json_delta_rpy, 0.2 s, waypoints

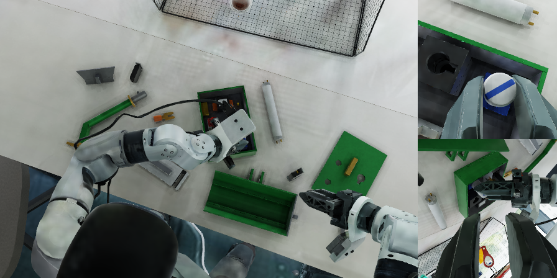R 239 -218 155, 17 77 -62, -45 62 65, 20. L 334 -65 50, 53 -46 -71, -65 -76 1, 19. Camera 83 -81 889, 26 10 -96, 33 -95 -1

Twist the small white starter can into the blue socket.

{"right": {"position": {"x": 0.4, "y": -0.1, "z": 0.2}, "rotation": {"roll": 0.0, "pitch": -0.1, "yaw": 0.3}, "grip": 0.23}, "left": {"position": {"x": 0.0, "y": 1.4, "z": 0.0}, "rotation": {"roll": 0.3, "pitch": -0.4, "yaw": -7.9}, "grip": 0.09}}
